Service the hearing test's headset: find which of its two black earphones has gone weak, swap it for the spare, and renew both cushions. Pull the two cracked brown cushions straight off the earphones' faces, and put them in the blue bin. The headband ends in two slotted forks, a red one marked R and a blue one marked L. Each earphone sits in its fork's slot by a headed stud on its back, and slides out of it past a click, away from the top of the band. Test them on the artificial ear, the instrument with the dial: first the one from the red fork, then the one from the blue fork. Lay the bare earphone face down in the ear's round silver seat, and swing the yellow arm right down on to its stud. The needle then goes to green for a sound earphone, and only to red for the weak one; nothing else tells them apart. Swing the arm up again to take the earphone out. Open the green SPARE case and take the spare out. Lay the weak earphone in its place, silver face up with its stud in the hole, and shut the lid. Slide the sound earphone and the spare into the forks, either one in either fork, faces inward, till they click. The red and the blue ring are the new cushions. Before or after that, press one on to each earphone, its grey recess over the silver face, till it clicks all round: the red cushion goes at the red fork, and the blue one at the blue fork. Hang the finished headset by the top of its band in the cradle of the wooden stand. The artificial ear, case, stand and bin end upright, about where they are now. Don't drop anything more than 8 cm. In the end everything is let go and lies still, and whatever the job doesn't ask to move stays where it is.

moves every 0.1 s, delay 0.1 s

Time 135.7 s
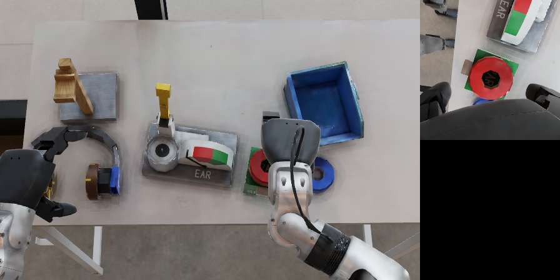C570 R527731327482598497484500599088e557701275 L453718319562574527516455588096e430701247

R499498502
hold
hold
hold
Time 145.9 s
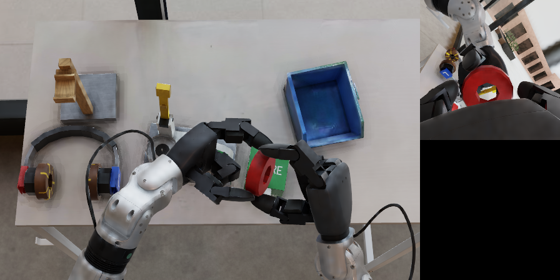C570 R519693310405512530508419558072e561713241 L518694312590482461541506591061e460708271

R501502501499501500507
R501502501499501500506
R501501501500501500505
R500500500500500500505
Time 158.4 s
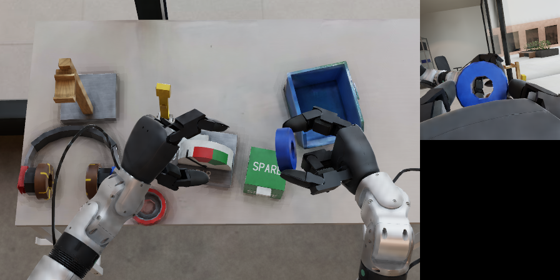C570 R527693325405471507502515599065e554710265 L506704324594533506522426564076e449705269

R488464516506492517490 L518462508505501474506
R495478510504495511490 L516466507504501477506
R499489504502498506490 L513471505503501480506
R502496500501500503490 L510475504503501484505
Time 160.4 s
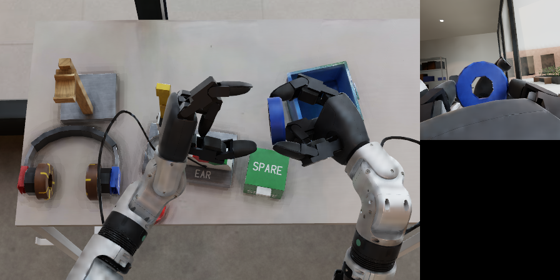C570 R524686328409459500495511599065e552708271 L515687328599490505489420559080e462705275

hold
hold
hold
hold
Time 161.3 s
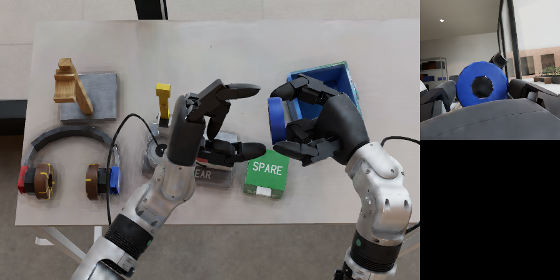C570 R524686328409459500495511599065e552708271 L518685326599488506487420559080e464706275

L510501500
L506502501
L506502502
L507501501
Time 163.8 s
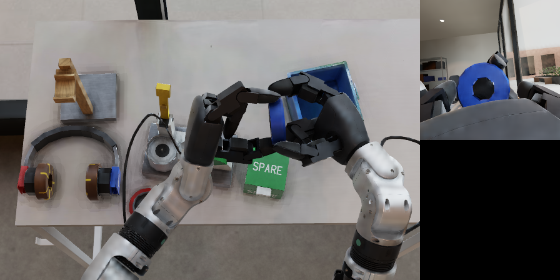C570 R524686328409459500495511599074e552708271 L523685326599489506487420559061e467705276

R500500500500500500505
R500500500500500500505
R500500500500500500505
R500500500500500500505
R508504500500500500505 L497505499500500505490
R517508500500500500505 L495512497500500510490
R522513499500502497500 L492520495501501516490
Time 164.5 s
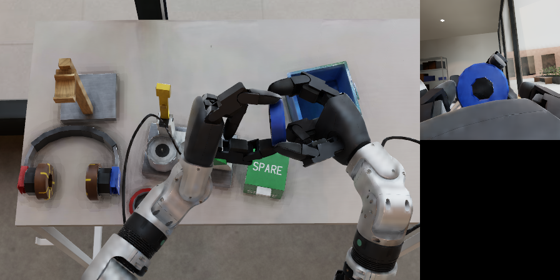C570 R526687328409459499494511599075e553708270 L522687326600493506491420559061e465705275

R523516499502503494500 L490525495501501521490
R514518497504506488500 L488528495501502523490
R506519497506508483500 L489528494501502523490
R499519496507508480496 L489528494501501523490
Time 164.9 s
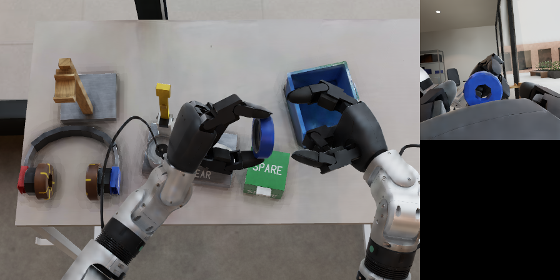C570 R531694327405469503501508600075e557709266 L518697324598519503514420559061e458706273

R498518497508508478500 L488528494502501523490
R498519497508509478495 L487528495502501523490
R498519496508509478500 L487529496501501522490
R499518496508509478495 L487529496501501522490
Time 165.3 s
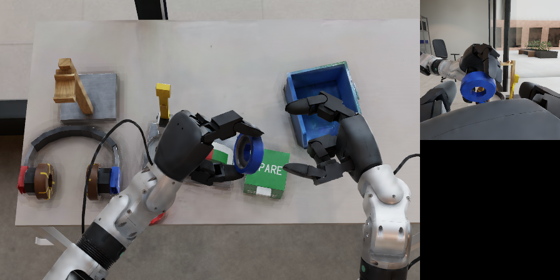C570 R530701325401493510510498599074e557712260 L514707321589546501537427557061e452705272

R498518496508509478495 L486529496501500523490
R499518497508509479493 L486529496501500523490
R499518497508509478495 L486529497501500523490
R499518496508509478494 L485529497502500523490
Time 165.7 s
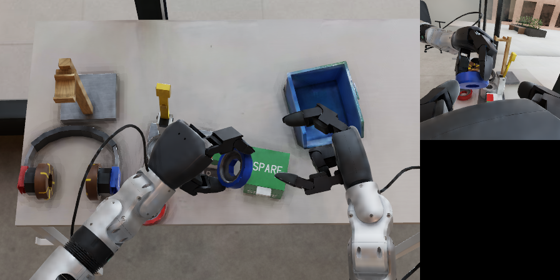C570 R529708324403515520518487597068e557714254 L510717319573569499557440556061e448704271

R499518496508509478495 L484529498502500523490
R500518496508509478493 L485528498502500523490
R499518496508509478495 L485528498502500523490
R500519496508509478493 L485527499503500523490
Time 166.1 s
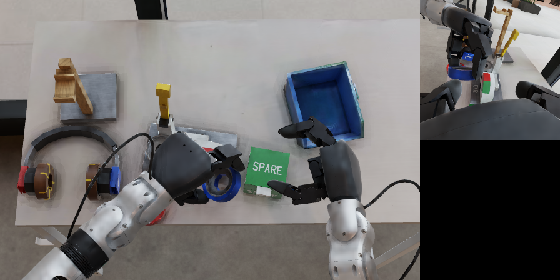C570 R528715322412536531522474594063e557715249 L506728316551586498573458554061e446703271

R500519496508509478495 L484527499503500524490
R499518496508509478493 L484527499503500524490
R499518495508509478495 L483527499503500524490
R500520495507509477493 L484527500503500523490
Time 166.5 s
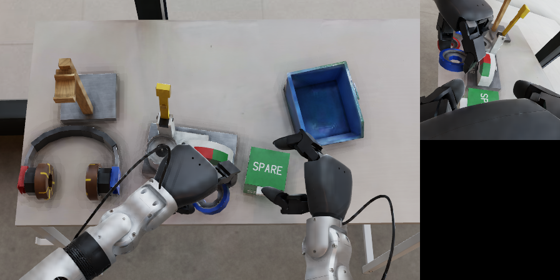C570 R526721320426552543523460589057e555716246 L501739314524597498583480552061e446702271

R501521495507509477495 L485527500502500522490
R501520495507510477493 L487527502502499516490
R501520494507510477495 L490525504502498510490
R501520494507509477493 L493521505502498505490
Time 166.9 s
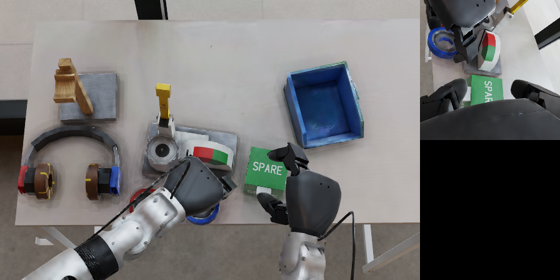C570 R525729319447565555520446582050e552717244 L498749312504600499587497550061e449703272

R502520494507509477495 L494518505501498502490
R502513495505506483500 L495512504
R502511496505505485495 L495506503
R502509496505505487495 L496502503
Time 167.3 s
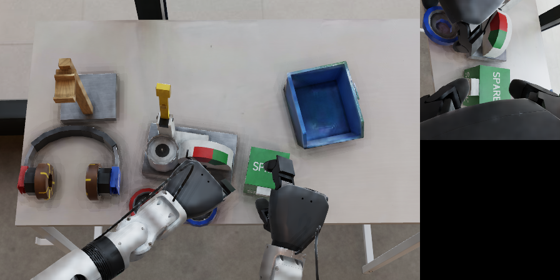C570 R525734318462569562515439578046e548718244 L498752313503600499587498550061e450704272

R501510496504505487500 L497501503
R501508496504504489500 L496501503
R501507496504504489500 L496501503
R500506497504504489500 L497501502
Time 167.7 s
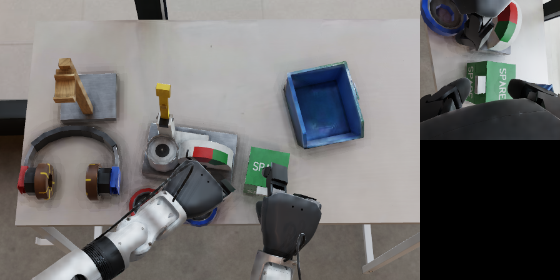C570 R525737317473570566512434574044e545719244 L498752313503600499587498550061e450704272

R500507497503504489500 L497501502
R500505497503503490500 L497501501
R500502498503501493500 L498501501
R500499498502500496500
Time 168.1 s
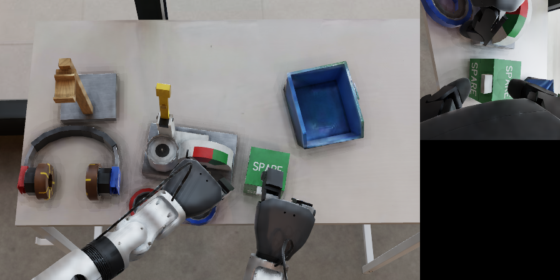C570 R525740316482571568509432573044e543719244 L498752313503600500586498551061e450704272

R500498499502500497500
R500497499
R500497499
R499497499
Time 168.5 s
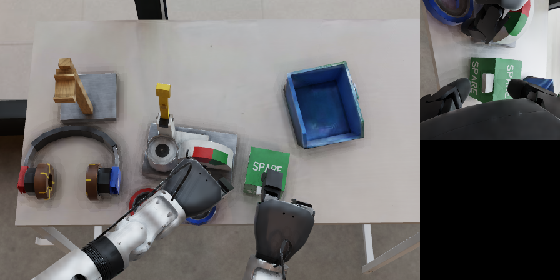C570 R525740316483570569508431572044e543719244 L497752313503600500586497551061e450704272

hold
hold
hold
hold
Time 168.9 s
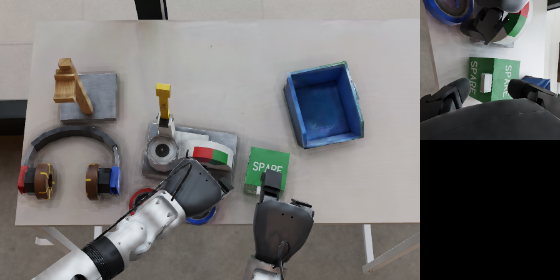C570 R525739316484570570507430571044e542719244 L497752313503600500586497551061e450704272

hold
R502500507 L499501500500500501518
R503500514 L499501500500500501518
R504493517498500501500 L499500500500500501512
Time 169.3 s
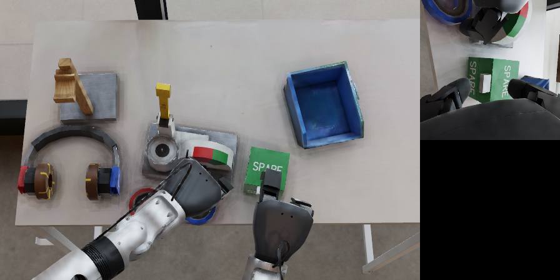C570 R525738318484569571506429570044e543719245 L497753314502600500586499552064e450704272

R505488515495500502500 L502498499500501499509
R505479516493500502500 L502489499500501499508
R504473519493500500500 L502480499501501500507
R505475521492501500500 L495470499500498495506
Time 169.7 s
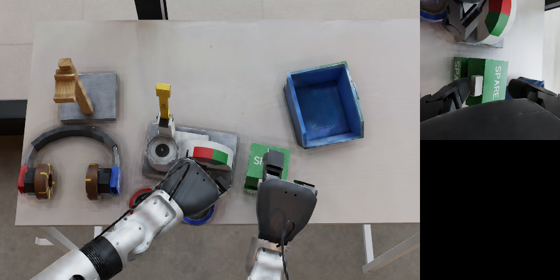C570 R526733324483574565506435576044e545718252 L495751313500600499585501552068e448703271

R506480522492501501500 L488465499499496490506
R506487516493501501500 L489470499499496489505
R507490517494501500500 L488471498499496487505
R508491521494501500500 L483471498498495486505
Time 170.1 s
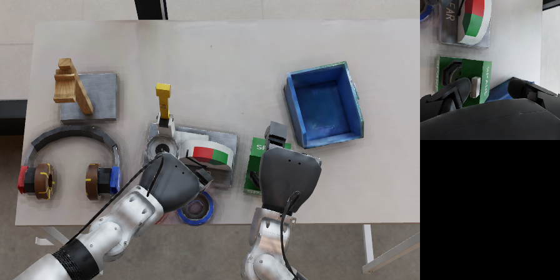C570 R526727330482580557507443582044e546715261 L488743313508600498581495558069e440700268

R508491523494501500500 L480471499499494486505
R509496525493501501500 L482469499499494484505
R510499527492501501500 L479468499499494483505
R510501526493502501500 L480469500499494484505
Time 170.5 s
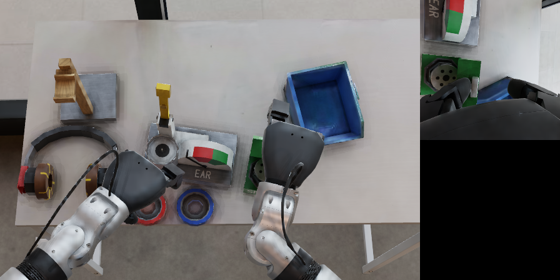C570 R528725339483584552506448585044e546711268 L477735312521598495573487567069e432696262

R510504525492502502500 L480468500500494484505
R510507526492502502500 L478467500500493484505
R509508524492501502500 L478468501500493485505
R508509520494501502500 L478467502500493484500
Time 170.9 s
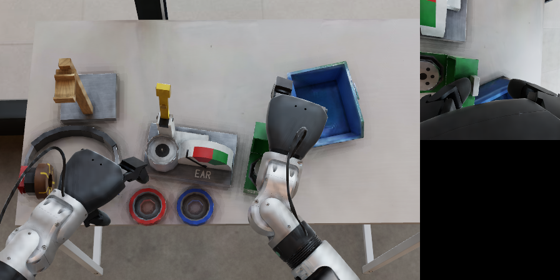C570 R530727347483588545506456590044e544707275 L467727311536593496563479575069e426690256

R507509518494501503500 L476467502500492483500
R506508516495501503500 L475469502500492485500
R504504510497501502500 L475468502500492485500
R503500505 L473467502500492485500
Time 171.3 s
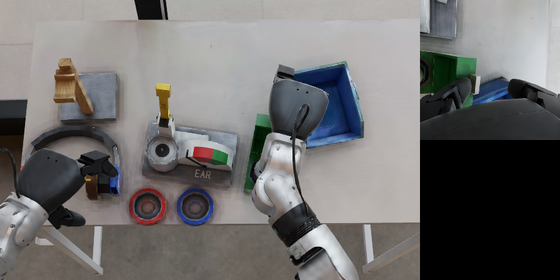C570 R531730352483590540506461592043e542705278 L457719310550587497551473581069e423685251

R502499502 L482475503501495488500
R500493494501501502500 L493483503502498493500
R499487486502501502500 L500490503502500497500
R496479476505500501500 L501493502
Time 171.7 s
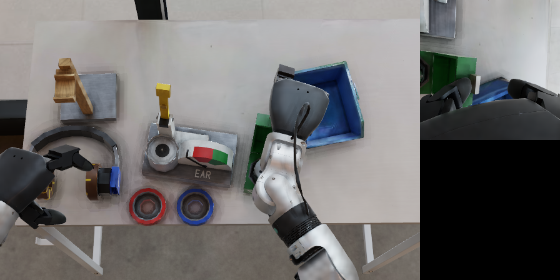C570 R531729350482589541506459591043e543706277 L452715310557582499545470584069e422682249

R494475470506499499500 L501494502
R496480480505499500500 L501493502503500498500
R498486488505494496500 L501494502
R501494491503489492500 L501496501
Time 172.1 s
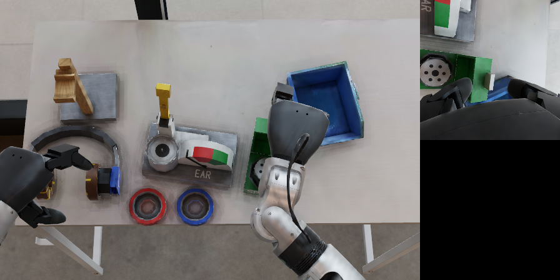C570 R529725341483588544503456590042e549708271 L452713311558581501544468584069e422682249

R503498489503484488500
R500499490503482487500
R499499490503482487500
R499499491503482488500
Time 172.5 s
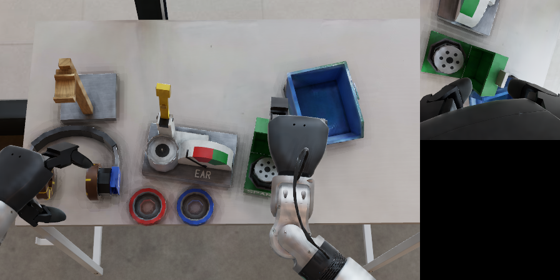C570 R530727336488590542478456587042e557708267 L453713311558581501544467583069e422682249

R501500491503482488505
R502500491503482488505
R502500490502482488505
R501500490502482488505
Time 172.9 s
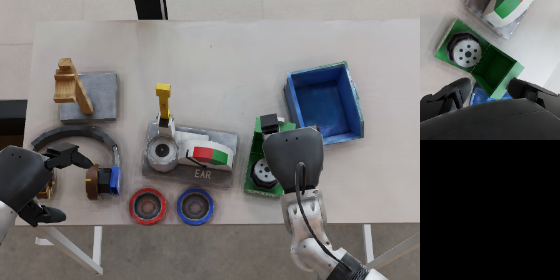C570 R531729331493591541452461578042e564705264 L453713311558581501544467583069e422682249

R502500490502483488507
R502501491503483488506
R503500491503483488507
R503501491502483487507
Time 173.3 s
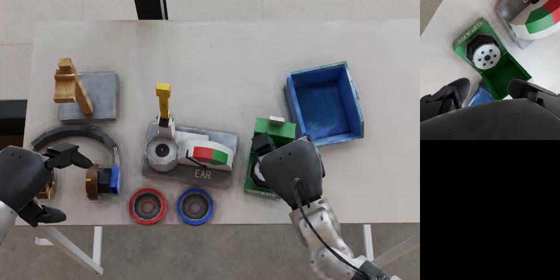C570 R531731326498591542430469564045e570701261 L453713311558581501544467583069e422682249

R504501491502483487508
R504501491502483487507
R504500491503483487509
R503499492503483488508
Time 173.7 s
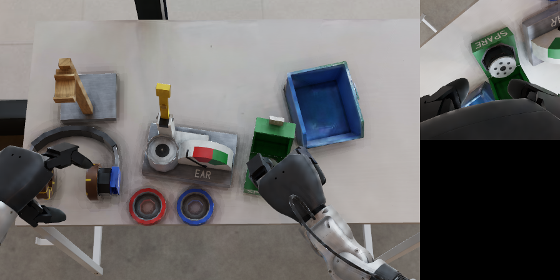C570 R532734321503590543414481547047e574696260 L453713311558581501544467583069e422682249

R503497497503489492507
R503497499503491493508
R504496500503492493508
R506496499503492492507
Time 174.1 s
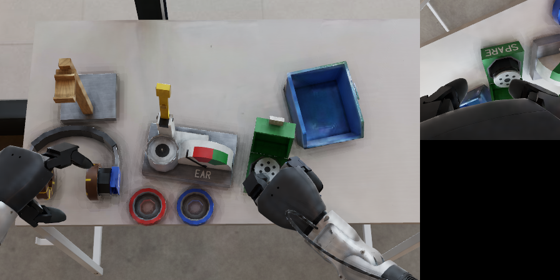C570 R531735317506589545406490532050e576694260 L453713311558581501544467583069e422682249

R505496501502494495506
R504496501502494495507
R505496501502493494507
R507497501503493493506
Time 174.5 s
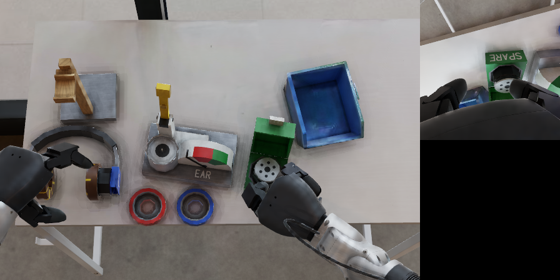C570 R532736315507589546403496522052e577692260 L453713311558581501544467583069e422682249

R506496503503497496506
R505495506502500498506
R506493507502502499505
R506494507502502499505
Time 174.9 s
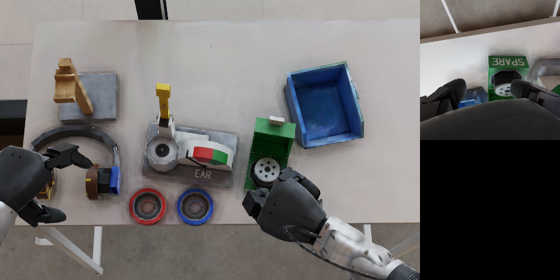C570 R532737314508588547402499517053e577691260 L453713311558581501544467583069e422682249

R506493507502502500505
R505494507502502500505
R504494507502502500505
R503496505501502500505
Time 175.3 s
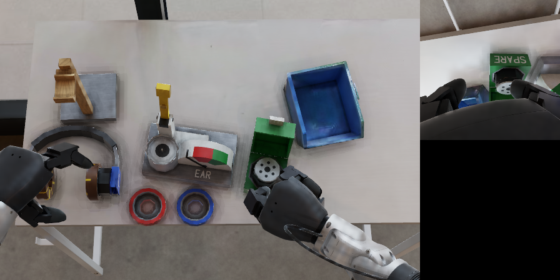C570 R532736315509587548402500518053e577690260 L453713311558581501544467583069e422682249

R502498503500501500505
R501499501500501500505
R501499501500500500505
R500499500500500500505
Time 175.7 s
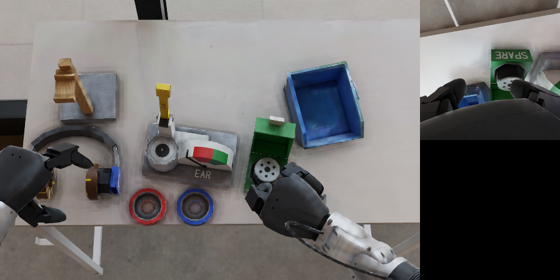C570 R533735316509587548402500519053e577690260 L453713311558581501544467583069e422682249

R500500500500500501505
R499500500500500501505
R500500500500500500505
R500501499500500500505
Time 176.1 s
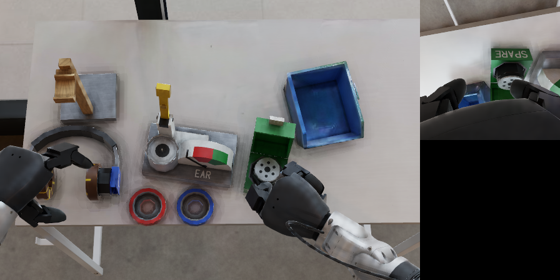C570 R533735316509587548402499519053e577691261 L453713311558581501544467583069e422682249

R500501500500500500505
R495503506500500500505
R491506512500500500505
R486509517500500499505
R487511517499500498505
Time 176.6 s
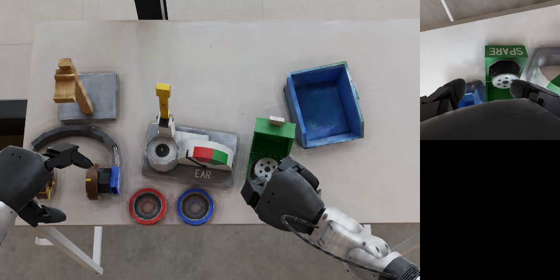C570 R530736320508587548402498520053e575693263 L453713311558581501544467583069e422682249

R489511516500499498505
R493508512500499498505
R497509509500499498505
R499509507500499499505
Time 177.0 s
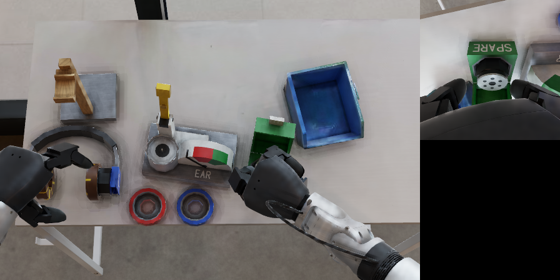C570 R526740325508588548402499520053e570696267 L453713311558581501544467583069e422682249

R499509506500499499505
R499506504501499499505
R499505504501499499505
R499506504501499499505
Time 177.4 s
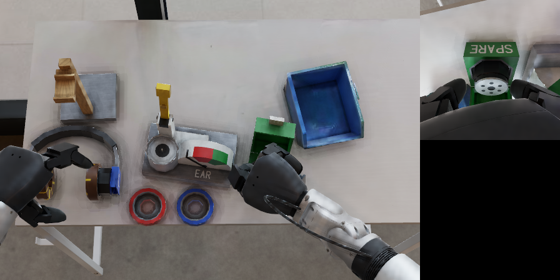C570 R526742326509588547402499520053e569698268 L453713311558581501544467583069e422682249

R499506505501499499505
R499506505501499499505
R499504504501498499505
R499503502501498499505
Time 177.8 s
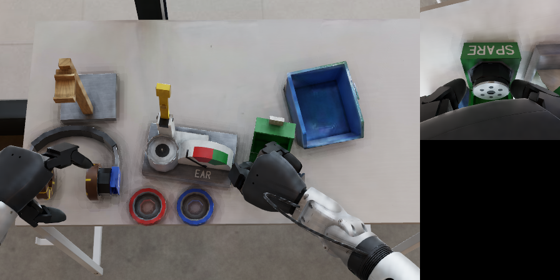C570 R527744328509588548402499520053e567698269 L453713311558581501544467583069e422682249

R498501501501498499505
R497500500501499499469
R497499500500499499469
R498499500501499499478
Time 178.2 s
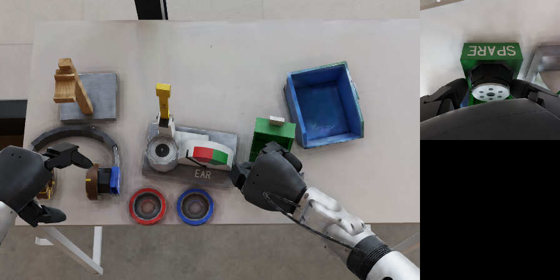C570 R527745328509587548402499520043e567699269 L453713311558581501544467583069e422682249

R499500500500499500484
R499500500500499500484
R499500500500499500485
hold
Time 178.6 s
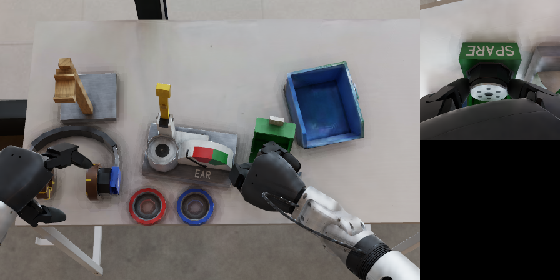C570 R526745328509587548402500519043e567698269 L453713311558581501544467583069e422682249

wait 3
R500490500 L505495502504500498500
R500481500 L511489502508499496500
R495474500494503504490 L519482504513499493500
R491474500489506507490 L524477504517499490500
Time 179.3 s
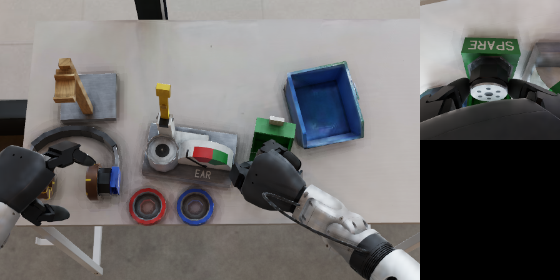C570 R526740328510588547402501519043e568696270 L456710311562578508542459581070e422683248

R487475499484507510490 L526473506520498489496
R487478498482508511490 L527473505520498489500
R487479498480508512490 L527473505520498490500
R487479499480509513490 L527474505519499490500
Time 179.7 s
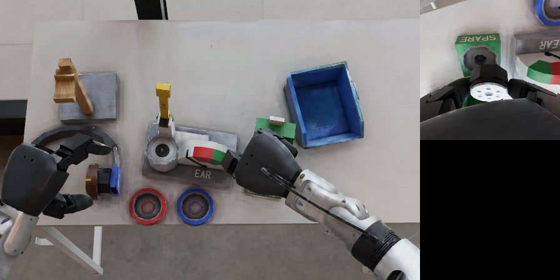C570 R521732327503597525404495529043e568693273 L466700314572564529532433567070e423687248

R485478499480508513490 L526475505519499490500
R485478499480508513490 L527474505520498490500
R486478499480508512490 L527475504520498490495
R486478499480509512490 L527475503520498490495
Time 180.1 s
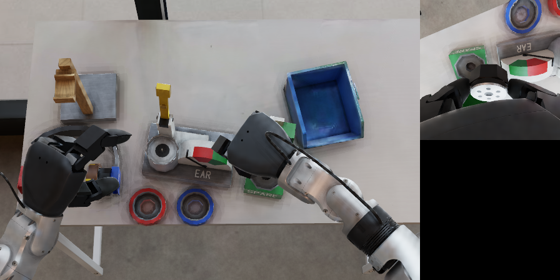C570 R517726327493600505408492538043e566692276 L474691316577547543522417552069e426692250

R487478499480509512490 L525478503518499491494
R487477500481509512490 L523481502516499493500
R487477500481509512490 L515489501509500496500
R487477500480509512490 L508496499504500499500
